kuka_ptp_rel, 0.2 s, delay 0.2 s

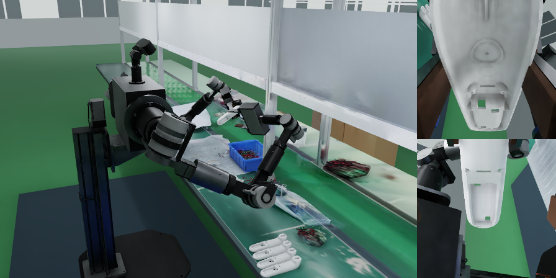R joints 152 -76 -110 -78 115 97 19, 408 -130 324, -35 92 -19, 44 -2 -90, 74. L joints -135 -101 128 -95 -85 70 -27, 430 -71 333, -31 -94 -12, -43 2 90, 34. Camera -337 -1654 842, 35 87 -34, 93 -38 0

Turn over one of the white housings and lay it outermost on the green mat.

R: PTP_REL {A1 -0.42, A2 -1.62, A3 -0.93, A4 -0.57, A5 -1.09, A6 -1.27, A7 0.06}
R: GRIP(50.6)
L: GRIP(23.6)
